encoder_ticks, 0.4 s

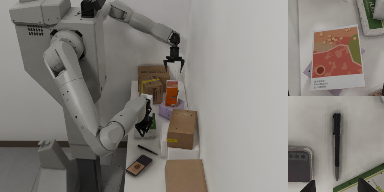R joints -37 -37 81 108 47 -10 81, 359 -35 128, 1 -1 -100, 47 88 -1, 40. L joints 45 77 -66 -89 31 -5 67, 509 397 297, 0 -65 -76, -100 1 0, 89. Camera 505 -1542 1421, -8 82 -56, 100 10 0
1623,1625,2973,3281,2586,1932,2967,40,2561,2921,1294,1037,2406,1993,2809,89

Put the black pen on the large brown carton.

1616,1631,2996,3258,2584,1934,2944,40,2561,2921,1294,1037,2406,1993,2809,90
